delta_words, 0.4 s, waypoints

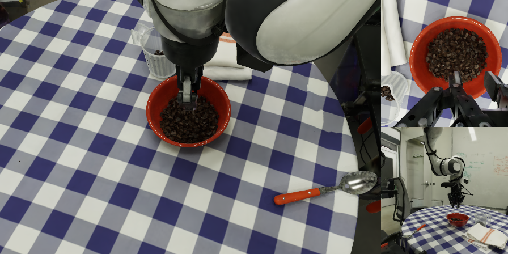R -2 436 286, 1 100 -1, -7 -1 -100, 32. Camera 564, 0 89 46, 100 0 0

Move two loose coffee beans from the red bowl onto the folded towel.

R left 5 up 2 away 6 tipaway 1 tipleft 1 close 1
